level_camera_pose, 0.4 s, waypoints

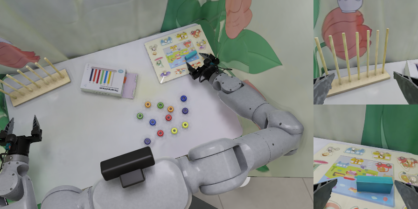R 172 1128 513, -51 41 75, 83 0 56, 73. L -488 977 198, -13 31 94, 99 0 14, 78. Camera 1195, 0 97 25, 100 0 0
R543782378449541575583500556073 L378744300487531594599500514078

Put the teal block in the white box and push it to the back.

R546783381452541577585500553074
